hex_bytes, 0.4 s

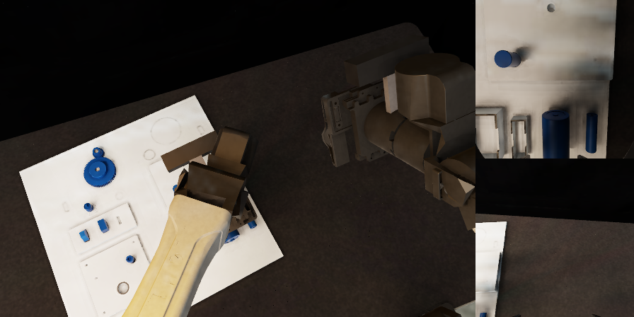R 173 536 262, -30 67 68, 91 -1 41, 73. L -13 695 149, -7 97 22, 89 -3 45, 50. Camera 756, 1 93 37, 100 -1 0

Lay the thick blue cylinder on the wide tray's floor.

80080080080080080002D7E27F68A984B7D280B52F
